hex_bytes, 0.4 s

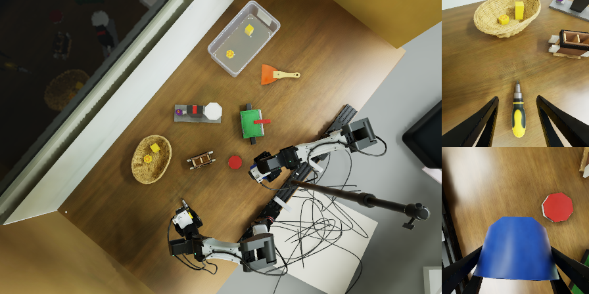R 177 1346 -25, -36 90 -26, -56 2 83, 74. L -157 1320 -205, -35 72 60, 86 0 50, 54. Camera 1424, 0 100 6, 100 0 0

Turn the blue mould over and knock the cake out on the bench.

82780A7F17E74417FAA30800800800800800800696
